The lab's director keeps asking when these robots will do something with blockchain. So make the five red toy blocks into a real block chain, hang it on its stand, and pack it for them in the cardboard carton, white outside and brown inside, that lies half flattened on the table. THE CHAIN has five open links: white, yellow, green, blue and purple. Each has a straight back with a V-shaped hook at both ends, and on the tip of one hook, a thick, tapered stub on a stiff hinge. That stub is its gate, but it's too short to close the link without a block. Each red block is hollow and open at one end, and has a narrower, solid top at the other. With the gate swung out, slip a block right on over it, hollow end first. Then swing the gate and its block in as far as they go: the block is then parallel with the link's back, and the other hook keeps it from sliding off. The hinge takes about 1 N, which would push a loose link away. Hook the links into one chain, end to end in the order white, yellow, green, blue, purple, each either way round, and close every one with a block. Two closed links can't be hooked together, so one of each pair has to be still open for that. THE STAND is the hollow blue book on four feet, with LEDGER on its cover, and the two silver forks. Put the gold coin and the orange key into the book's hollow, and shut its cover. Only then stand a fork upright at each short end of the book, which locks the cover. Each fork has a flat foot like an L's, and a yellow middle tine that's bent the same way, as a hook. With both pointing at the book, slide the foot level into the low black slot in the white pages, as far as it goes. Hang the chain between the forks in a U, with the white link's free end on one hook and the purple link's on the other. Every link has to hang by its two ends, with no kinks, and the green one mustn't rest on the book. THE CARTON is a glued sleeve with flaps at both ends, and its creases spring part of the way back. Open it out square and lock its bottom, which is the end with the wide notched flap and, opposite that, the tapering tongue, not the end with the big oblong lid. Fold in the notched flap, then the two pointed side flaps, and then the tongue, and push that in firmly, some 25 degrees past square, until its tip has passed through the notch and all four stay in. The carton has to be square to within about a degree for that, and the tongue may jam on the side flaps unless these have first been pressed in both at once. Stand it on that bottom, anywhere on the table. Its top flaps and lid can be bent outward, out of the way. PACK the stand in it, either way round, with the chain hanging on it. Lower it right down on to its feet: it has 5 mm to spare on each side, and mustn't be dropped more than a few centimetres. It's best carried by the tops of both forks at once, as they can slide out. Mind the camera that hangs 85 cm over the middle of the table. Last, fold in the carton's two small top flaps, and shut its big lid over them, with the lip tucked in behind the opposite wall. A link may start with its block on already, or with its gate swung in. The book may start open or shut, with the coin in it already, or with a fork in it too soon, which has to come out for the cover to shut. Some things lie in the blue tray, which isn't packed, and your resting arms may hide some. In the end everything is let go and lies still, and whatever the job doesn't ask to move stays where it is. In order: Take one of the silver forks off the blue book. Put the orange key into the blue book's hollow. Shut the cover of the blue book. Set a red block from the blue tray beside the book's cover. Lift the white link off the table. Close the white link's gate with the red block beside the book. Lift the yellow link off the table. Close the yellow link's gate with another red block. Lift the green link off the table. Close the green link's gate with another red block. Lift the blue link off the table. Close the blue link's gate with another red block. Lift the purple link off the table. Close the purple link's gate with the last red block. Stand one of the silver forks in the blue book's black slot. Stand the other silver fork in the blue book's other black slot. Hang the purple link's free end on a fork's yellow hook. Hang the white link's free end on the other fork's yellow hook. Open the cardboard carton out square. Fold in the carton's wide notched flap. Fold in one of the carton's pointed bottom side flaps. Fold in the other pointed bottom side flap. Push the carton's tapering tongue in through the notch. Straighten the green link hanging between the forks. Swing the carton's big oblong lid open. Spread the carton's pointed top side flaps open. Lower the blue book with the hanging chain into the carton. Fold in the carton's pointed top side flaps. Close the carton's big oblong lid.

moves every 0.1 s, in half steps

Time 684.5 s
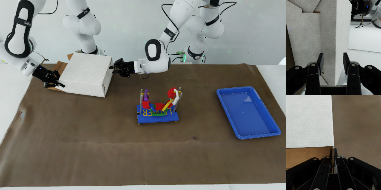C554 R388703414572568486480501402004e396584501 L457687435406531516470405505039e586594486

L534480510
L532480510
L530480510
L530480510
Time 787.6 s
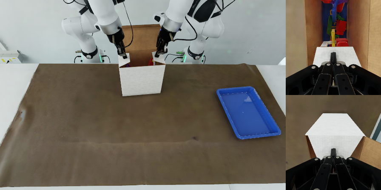C554 R482654422526597501489501599000e410584528 L522654426474597497491501600000e612585524

R522502494504502496500 L484502494
R514498496 L488500496
R510494496 L490500498
R508492496 L490500498
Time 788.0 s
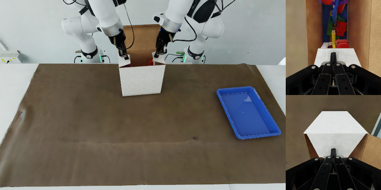C554 R484655422527596502490500599000e410584527 L522654426474596497491501600000e612585523

R506492496 L492500498
R506492496 L492500498
R506492496 L492500498
R504494498 L492502500
R502494498 L492502500
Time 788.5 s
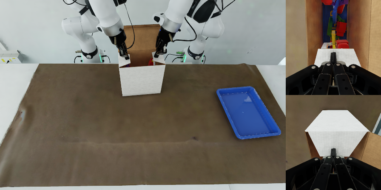C554 R485654422527596502490500599000e410584526 L521654426474596497490500600000e612585523

R500496500 L492502498
L492502498
L492502498
L492502498
L492502498
L494502498
